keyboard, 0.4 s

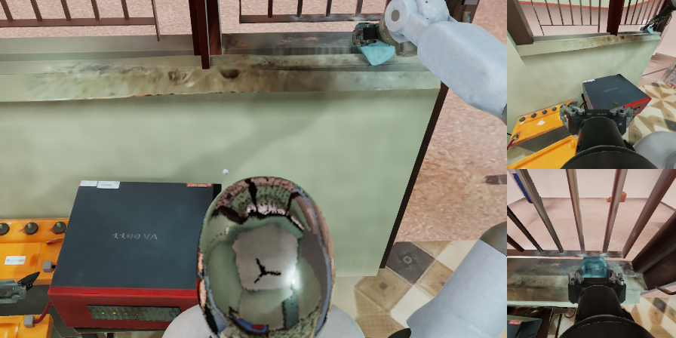R 260 797 999, -3 72 69, 100 0 5, 72. L -443 950 542, 29 58 77, 93 2 -37, 103. Camera 1710, 0 78 63, 100 0 0

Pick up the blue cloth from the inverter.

R> a85 r1 s2 q2 x7
